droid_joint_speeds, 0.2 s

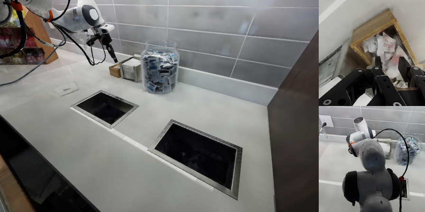R joints 5 51 17 -62 -30 122 63, 804 170 107, 24 -14 -96, 57 82 2, 33. Camera 227 -578 403, 66 43 -61, 56 -83 2

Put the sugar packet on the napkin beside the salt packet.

[-0.01, 0.03, 0.01, -0.02, -0.01, 0.03, 0.02, 0.63]
